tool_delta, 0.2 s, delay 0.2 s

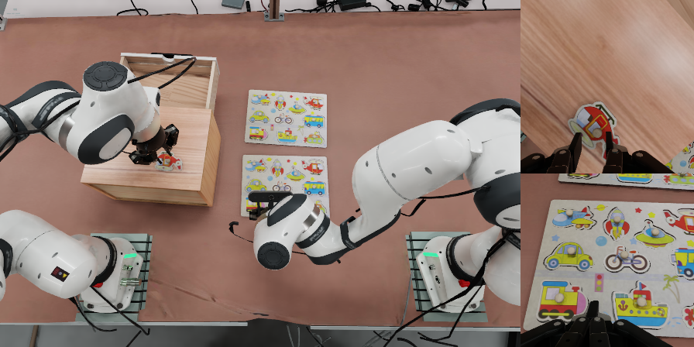R 10 991 211, -1 87 49, 100 1 0, 0. L -281 787 313, -4 100 -1, 75 4 67, 30. Camera 1041, -2 95 31, 100 2 0

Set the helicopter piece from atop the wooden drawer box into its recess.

R499501501499500500500 L497497505496498494499
